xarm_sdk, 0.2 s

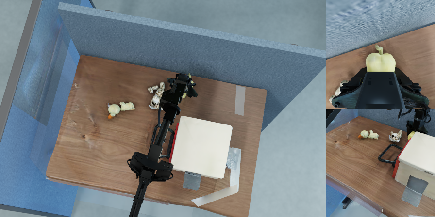R 523 -39 24, 28 -2 -96, -26 -97 -6, 40. Camera 100 -92 1372, 25 7 -97, 26 -97 0
arm.set_servo_cartesian([523.4, -39.3, 24.3, -176.7, -16.3, -15.8])
arm.set_gripper_position(666)

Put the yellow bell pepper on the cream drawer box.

arm.set_servo_cartesian([517.7, -39.7, 55.3, -177.1, -15.8, -15.7])
arm.set_gripper_position(0)
